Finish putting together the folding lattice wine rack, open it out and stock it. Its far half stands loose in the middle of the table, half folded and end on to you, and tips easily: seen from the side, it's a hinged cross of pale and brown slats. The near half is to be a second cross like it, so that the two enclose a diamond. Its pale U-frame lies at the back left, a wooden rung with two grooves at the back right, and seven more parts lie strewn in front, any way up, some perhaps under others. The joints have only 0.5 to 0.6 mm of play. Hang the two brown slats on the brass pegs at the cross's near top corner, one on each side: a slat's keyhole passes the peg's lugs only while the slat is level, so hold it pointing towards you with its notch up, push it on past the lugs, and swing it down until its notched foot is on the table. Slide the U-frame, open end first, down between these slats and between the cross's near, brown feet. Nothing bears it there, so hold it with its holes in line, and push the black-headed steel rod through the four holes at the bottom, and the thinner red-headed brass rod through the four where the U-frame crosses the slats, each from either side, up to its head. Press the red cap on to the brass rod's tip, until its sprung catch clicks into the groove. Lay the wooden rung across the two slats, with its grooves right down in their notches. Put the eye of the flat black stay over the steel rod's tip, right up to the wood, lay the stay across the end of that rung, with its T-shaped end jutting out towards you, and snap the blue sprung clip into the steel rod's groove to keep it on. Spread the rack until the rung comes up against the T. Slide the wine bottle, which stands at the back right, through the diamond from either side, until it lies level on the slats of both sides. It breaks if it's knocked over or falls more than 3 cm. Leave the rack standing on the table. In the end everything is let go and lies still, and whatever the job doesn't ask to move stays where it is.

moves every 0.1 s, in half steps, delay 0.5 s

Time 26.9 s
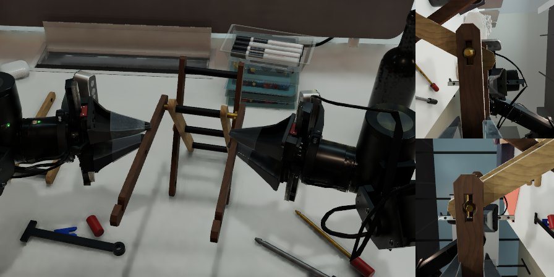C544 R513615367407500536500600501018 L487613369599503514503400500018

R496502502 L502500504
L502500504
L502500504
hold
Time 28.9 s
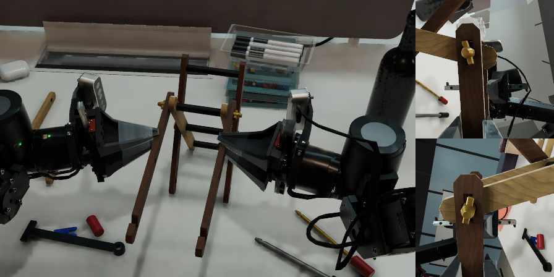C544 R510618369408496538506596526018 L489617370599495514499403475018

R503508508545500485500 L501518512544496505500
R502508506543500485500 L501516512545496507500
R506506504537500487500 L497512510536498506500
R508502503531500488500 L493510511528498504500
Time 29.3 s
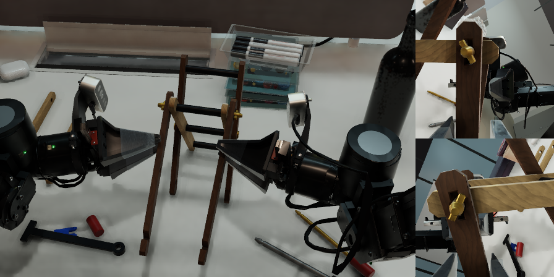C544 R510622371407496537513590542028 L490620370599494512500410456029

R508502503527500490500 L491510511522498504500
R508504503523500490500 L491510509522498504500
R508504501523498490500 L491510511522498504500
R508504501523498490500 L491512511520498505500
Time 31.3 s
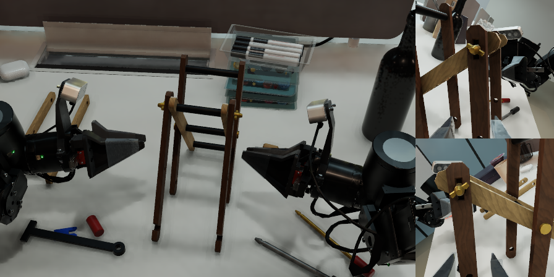C544 R520627374407496537530552580027 L483626377599494511507449414029

R502494498 L494504500
L494504500
L496504500
hold
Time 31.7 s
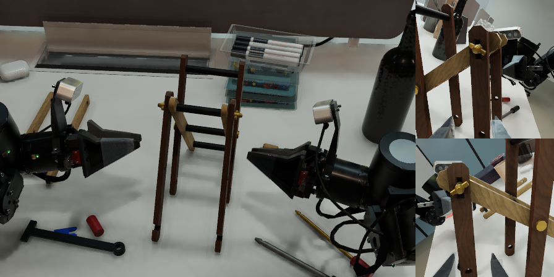C544 R521626373407496537530552580027 L481626377599494511507449414029

hold
hold
hold
R527516484488500469500
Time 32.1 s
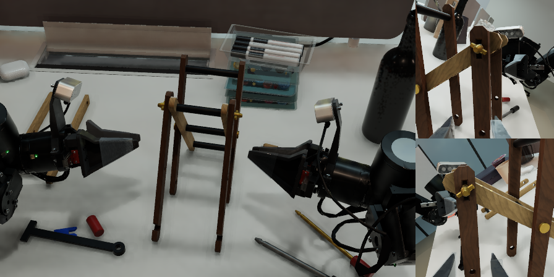C544 R522625373407496537529552580027 L481627377599494511507449414029

R552532470476500438500
R569550457466500420500
R573574447462500414500
R570580435458496411505
R572564435460496413505
R574552439462496414500
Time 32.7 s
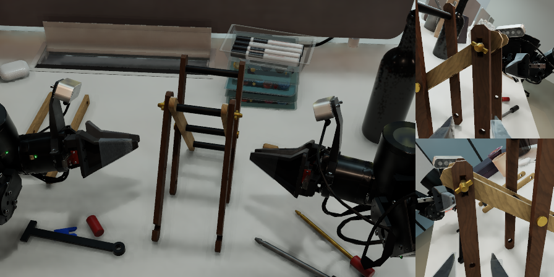C544 R524625372407507537535552578027 L481627377599494511507448415029

R572548439462496414500
R574546439462496416500
R576548439460498417500
R570542445463500426500
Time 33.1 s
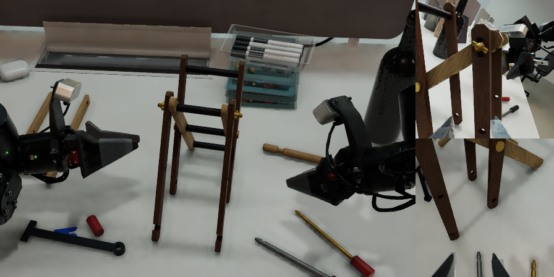C544 R538634365426560530561541567030 L481627377599494511507448415029

R561534452468500436500
R536520467479502461500
R517510481489502483500
R505502490494500496500
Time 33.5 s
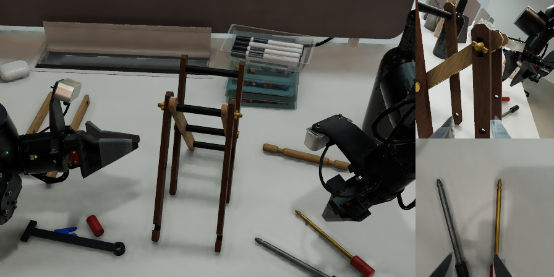C544 R552640356468594513576517563032 L481627377599494511507448415029

R503502490494500498500
R503502490494500498500
R501504490494500498500
R501504492
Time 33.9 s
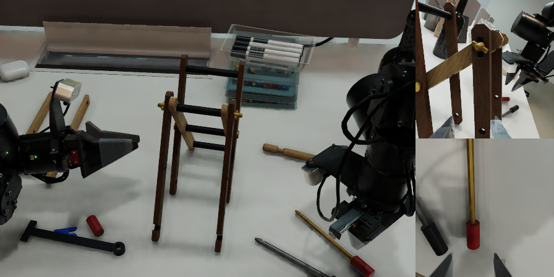C544 R561645350501600499578500562032 L481627377599494511507448415029

R502502496
hold
hold
hold
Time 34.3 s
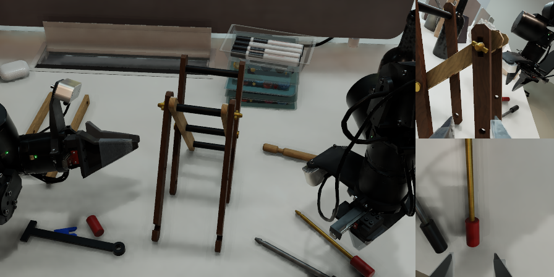C544 R561645350502600498579500562032 L481627377599494511507448415029

hold
R500528498
R500556496
R500562498
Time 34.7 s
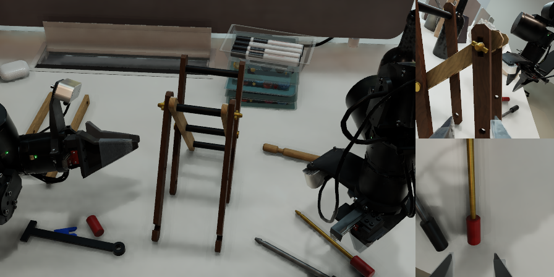C544 R561645349503600496579500562032 L481627377599494511507448415029

R498550504
R499534508
R498530506
R500518504
R500508502
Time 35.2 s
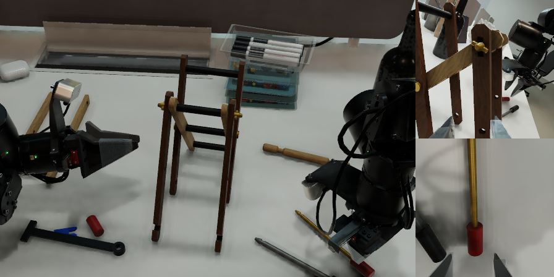C544 R561650348503600495579501562032 L481627377599494511507448415029

hold
hold
R500502500500500500468
R500502500500500500468
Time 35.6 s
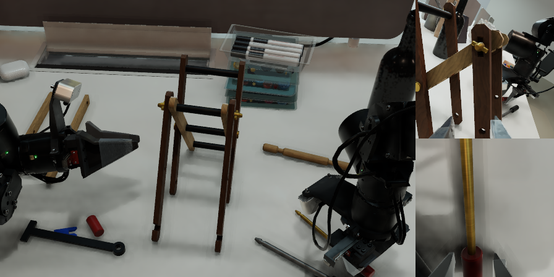C544 R561658348503600496579501562032 L481627377599494511507448415029

R498502498498500500482
R498500498498500500485
R498500498498500500485
R500500498500500500485
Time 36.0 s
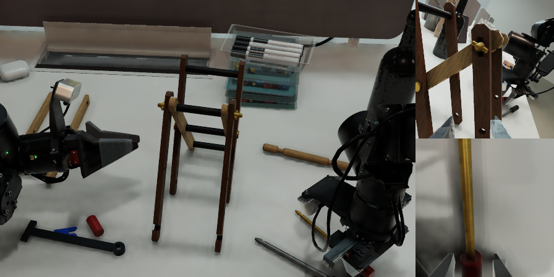C544 R561658349503600496579500562025 L481627377599494511507448415029

R498484498
R498466498
R500442498
R500424502
R500444502
R502474500
R502492500
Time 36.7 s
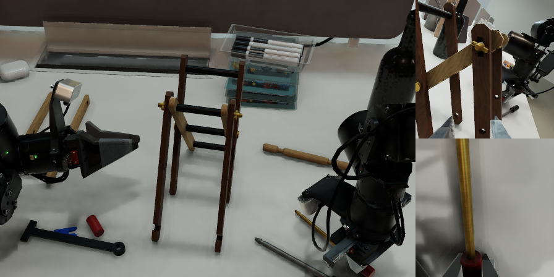C544 R561658348503600495579501562016 L481627377599494511507448415029

R500494502
R500494504
R500494504
R500494504
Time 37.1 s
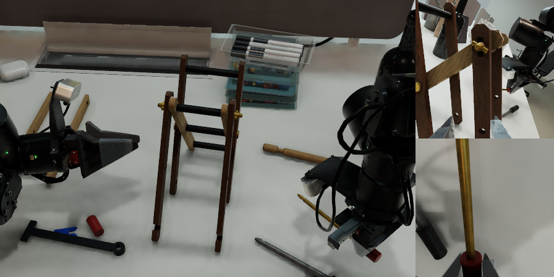C544 R561648348503600496578500562016 L481627377599494511507448415029

R500496502
hold
hold
hold
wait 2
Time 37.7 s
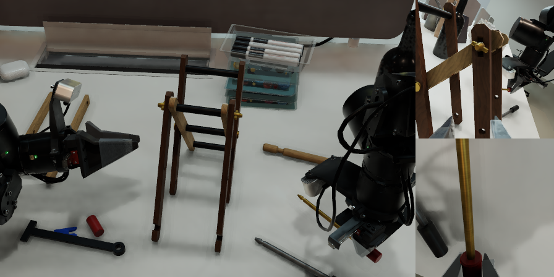C544 R561648348503600495578500562016 L481627377599494511507448415028

R498514504500476500490
R495528508500452500490
R495544510500448500490
R495554508498456498490
R498548504498474498490
R498538502500488500490
R500522502
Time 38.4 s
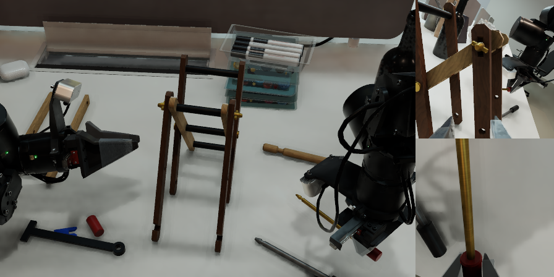C544 R561648349503600497574500568016 L481627377599494511507448415028

R500514502
R500508500
R500508498
R500508498
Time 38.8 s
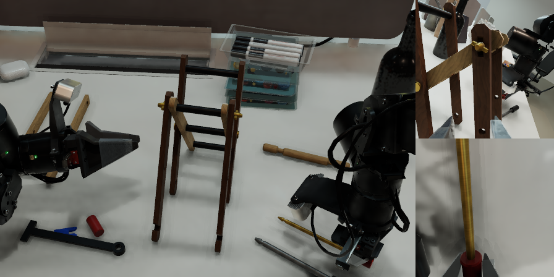C544 R560656350504600497557500582016 L481627377599494511507448415028

R500508498
R500506498
hold
hold
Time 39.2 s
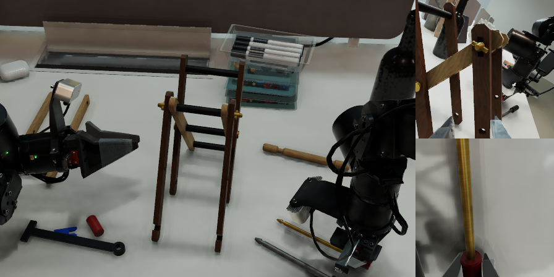C544 R560657351504600498556500583016 L481627377599494511507448415028

hold
R500502498500500500515 L461516517497472520518
R500500500500500500515 L420530532497444542518
R498478500502500502512 L393538547500428556526
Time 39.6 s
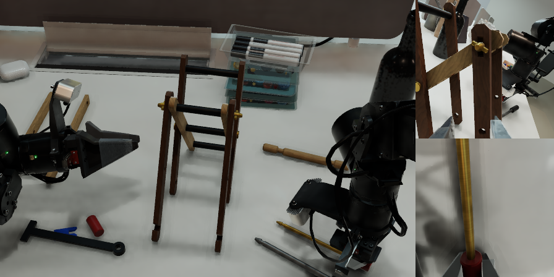C544 R560658350504600497556500583016 L481627377599494511507448415028

R498456498504500506500 L389546548502426560517
R489452489520502529500 L393552541498428560526
R483456481538504552500 L392544539498428558519
R475466482547502565500 L387536542498428558518
R471468490553502569500 L384536540498426558509
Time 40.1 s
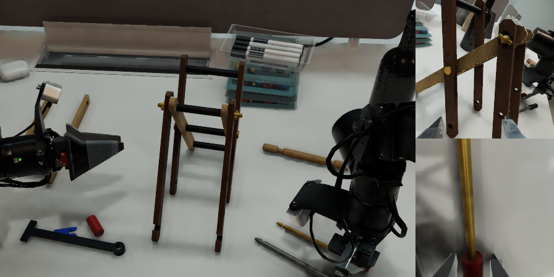C544 R560658350504600497556500583028 L474629379596506527525446420045

R467468490555500568500 L400530533497436550505
R469464490555500566500 L414524526499446544500
R474464496546500555500 L449508518502468526500
R478466500537500544500 L479500509501486512500
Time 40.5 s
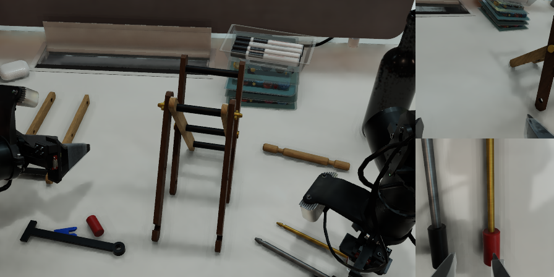C544 R558651346483598511558501581029 L451639388559541570581469450081

R486474505524500526500 L496494504
R492482507513498511500 L500494504
R494488506506498504500 L500494504
R496492504 L500494504
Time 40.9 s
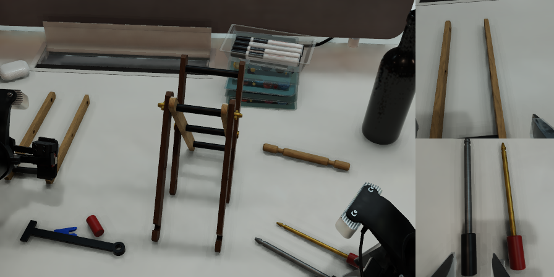C544 R554648341447576539560501580029 L433645393514554583599496485087

R496492504 L500496504
R496492504 L500496502
R496492502
R498494502
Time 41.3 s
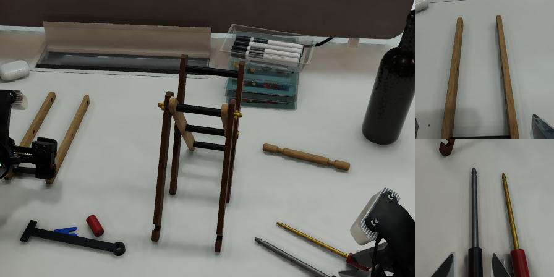C544 R553645341438562548561500579029 L432645394510555583599499489087

hold
hold
hold
hold
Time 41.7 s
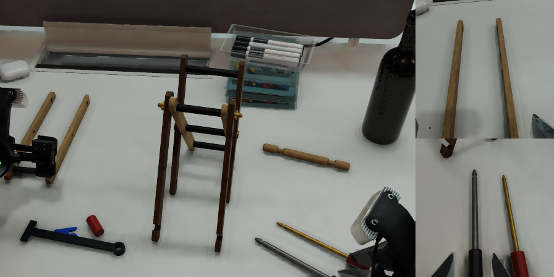C544 R552645341437561548560500580029 L432645394510555583599499488087

R498524500500498502500 L502524500
R498548500500494502500 L502548500502502500500
R500552498 L502552498
R500542498 L500540500
R500530500 L500522504
R500528498 L502522502
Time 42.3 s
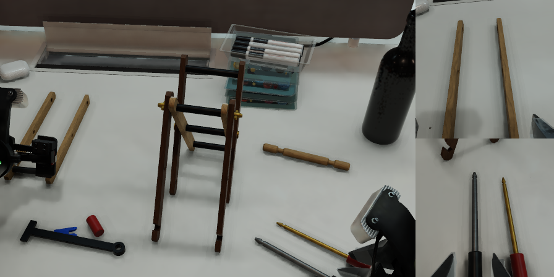C544 R552644341437561548560499580029 L432645394510555583599499488087

R500526498 L502524500
R500526498 L500526498
R500518496 L500516498
R500510496 L500506498
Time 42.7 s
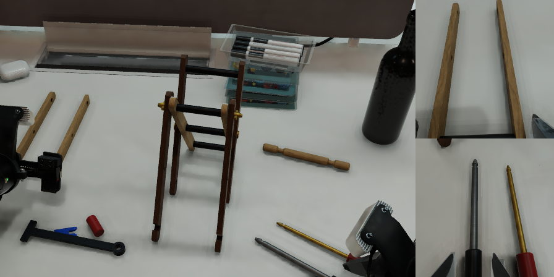C544 R552653341435560547559501581029 L432654394510554583599500488088

R500506496
R500506496
R500506496498498500470 L500502500500500498460
R500506496498498500470 L500502500500500498460
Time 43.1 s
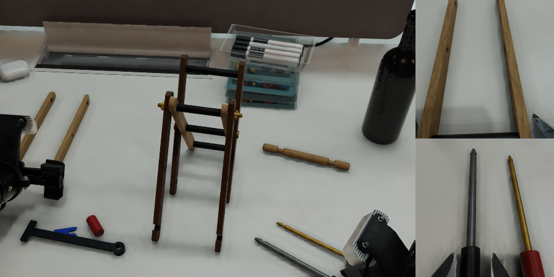C544 R552656342435560547559500581029 L432657394510554584599500488088

R502504496500500500484 L502502498500500498460
R502504496498500500485 L502502500500500498460
R502504498498500500485 L500502500500500500460
R500504498498500500485
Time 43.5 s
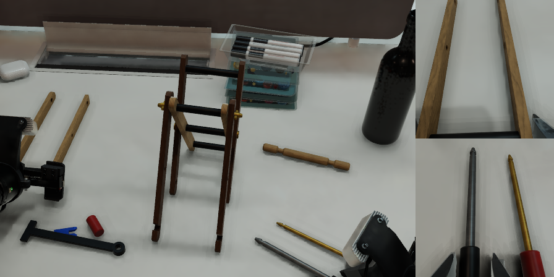C544 R552657342435560547558500581023 L432658394510554584599500488084

R500486498 L502484500
R500468498 L500468498
R500444500 L500444498
R500426506 L500424502
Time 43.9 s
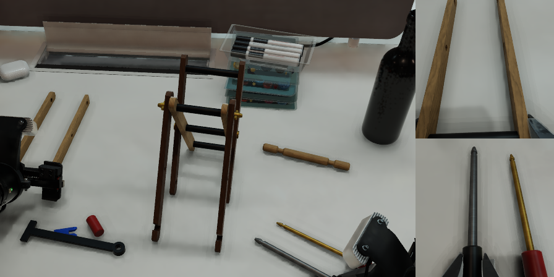C544 R552657341434559547558500582016 L432658394510554584599500488080

R500450504 L500444504
R500482500 L498476502
hold
R500496502
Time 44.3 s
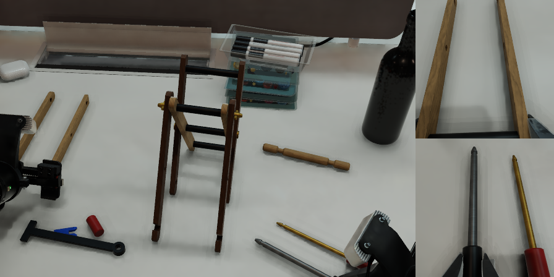C544 R552654340434560545558502581016 L432656394510555583599500488080

R500496504 L500494502
R500494504 L500494502
R500496504 L500494502
R500496504 L498494502
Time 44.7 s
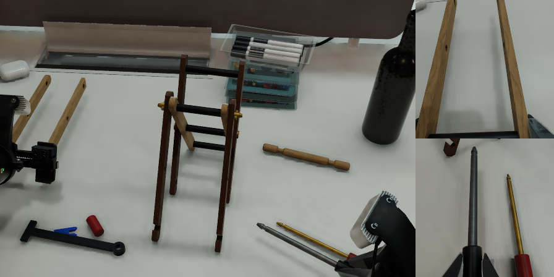C544 R552647341434560546558502581016 L432648394510554583599500488080

R500496504 L498494502
R500496504 L500496502
R500496502
hold
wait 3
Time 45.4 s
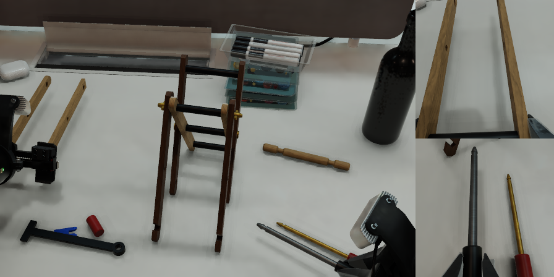C544 R552647341434560546558501581016 L432648394510554583599500488080

R505510544506484500490 L512478475503510520490
R510520586510468499490 L525458452507520542490
R511526601512458499490 L534448440506526556490
R506526594512454501490 L530452436504526560490
R504524592510454501490 L524458434500526562490
R504524590510454503490 L524458434500526562490
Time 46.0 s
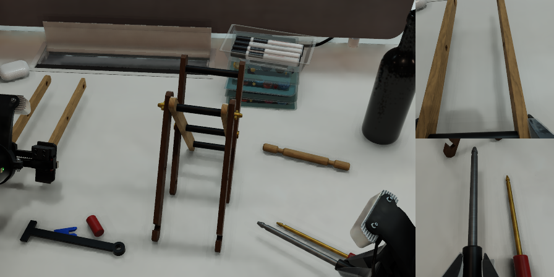C544 R552647343434560545557500582016 L432647393510554583599501487080

R499516544504470504490 L524458434498526562490
R494506496496488506490 L524458434496526562490
R493496484494496506490 L520458436496526562490
R495494492496498506490 L518458437496526562490
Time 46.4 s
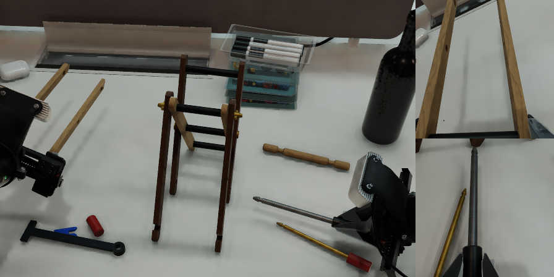C544 R555651365426558534535490593016 L438635383507552585591532473080

R496496494496500506490 L516456441496526562490
R495498492496500506490 L516452443496526562490
R496500494 L514452445496528562490
R498502496 L512452447496528562490
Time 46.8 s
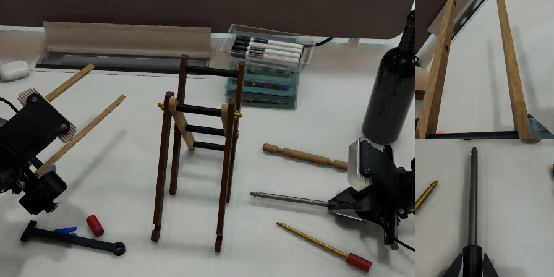C544 R556655374422558523519487597016 L443624371503552585567563459080

L513454451498528562490
L513456453498530560490
L513456459498530560490
L515456463498532560490
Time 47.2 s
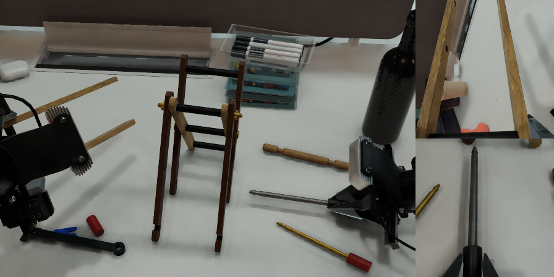C544 R555654374421556523519487597016 L448612361500552585531581450080

L518460467500532560490
L520462469500532560490
L524464474502534560490
L529468478502534558490
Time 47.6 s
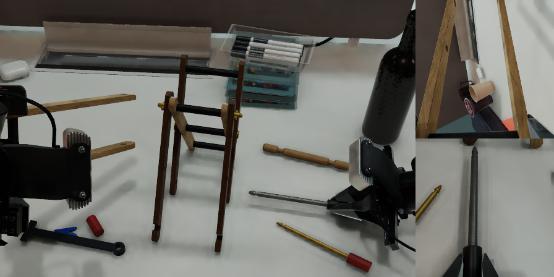C544 R555654374420556523519488597016 L451600352499551586490586449080

L537474483502534558490
L541476487504536560490
L547480491506536558490
L554484492506536558490
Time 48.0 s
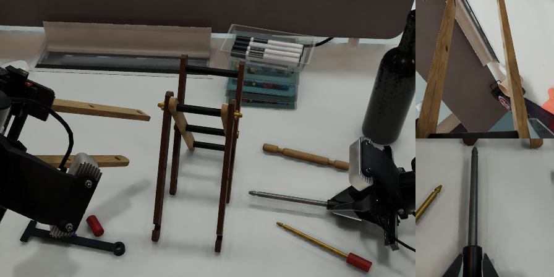C544 R555654374420556523519488597016 L456590346502549587451576458080

L562488494506536558490
L566492495508538558490
L572498497510538555490
L578502499510538553490
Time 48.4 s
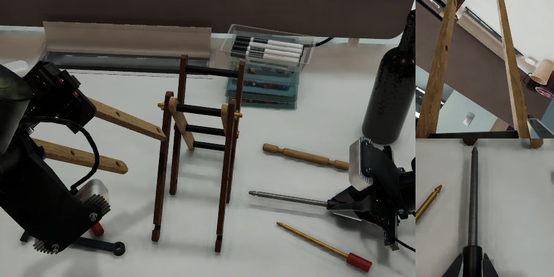C544 R555654374420556523519488597016 L465583343507548588421556476080

L580508502511536547490
L577514505511534543490
L551528513508522530490
L527538520503510516490
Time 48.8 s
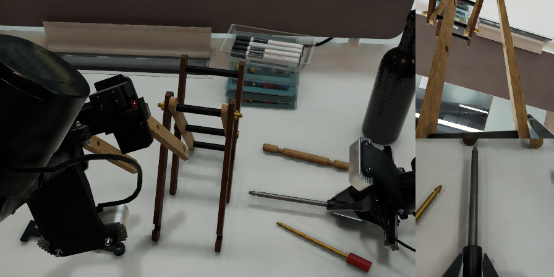C544 R555654374420556523519488597016 L478579342514547587404528500080

L509530515500504506490
L505518508
L502508502
L502506500
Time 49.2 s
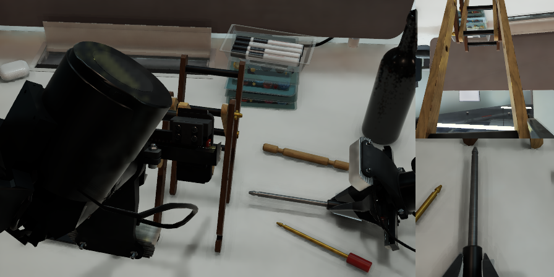C544 R555654374420556523519488597016 L493580342521546586403501523080

L500508500
L500506500
L502506500
L500504500
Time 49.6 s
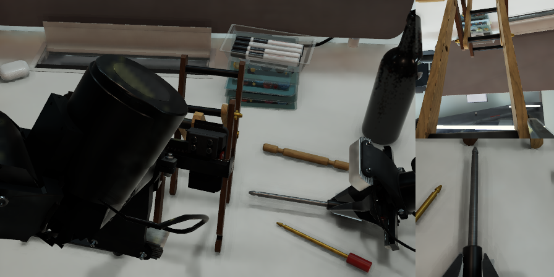C544 R555654374420556523519488597016 L495584345521546586403497525080

hold
hold
hold
hold
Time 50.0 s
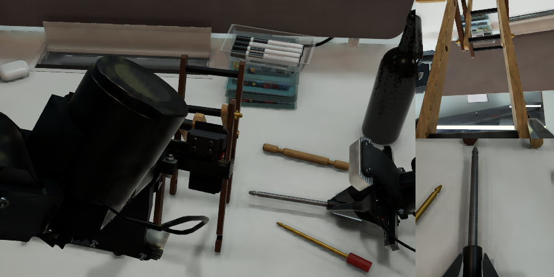C544 R555654374420556523519488597016 L495584345522546586403497526080

L500506502
L500510504500498502490
L500512506
L499510508
L499508508
L501508510
L503510508
L503510508
L502506506
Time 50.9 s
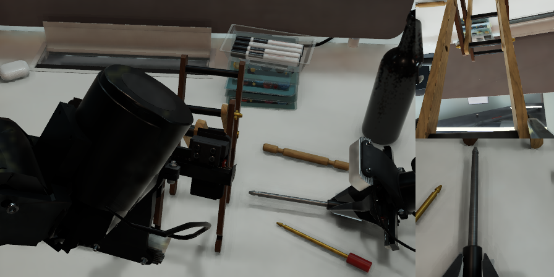C544 R555654374420556523519488597016 L496586345521547586404496526080

hold
hold
hold
hold
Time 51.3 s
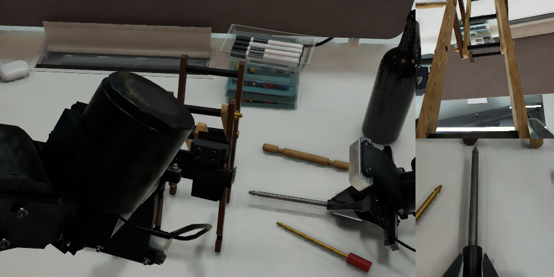C544 R555654374420556523519488597016 L496588346520547586403496525080

L500508506
L501516510
L503524516
L505526518
